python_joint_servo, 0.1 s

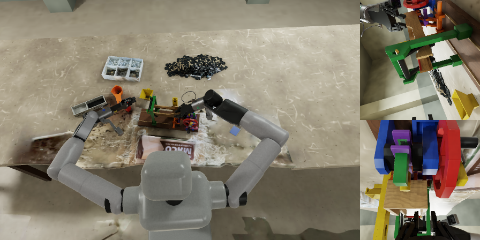R joints 104 46 -106 -92 -109 -30 -42, 468 -22 138, 12 72 -69, -99 17 0, 21. L joints -82 60 104 -67 37 -41 40, 566 222 151, 52 -85 -6, 17 17 -97, 20. Camera -122 -22 1145, 48 -1 -88, -5 -100 -1
right.servo_j([1.822, 0.811, -1.845, -1.608, -1.902, -0.524, -0.741])
right.gripper.move(0.021)
left.servo_j([-1.428, 1.055, 1.809, -1.167, 0.651, -0.719, 0.694])
left.gripper.move(0.020)

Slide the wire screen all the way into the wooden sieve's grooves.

right.servo_j([1.860, 0.854, -1.844, -1.619, -1.914, -0.537, -0.787])
left.gripper.move(0.021)
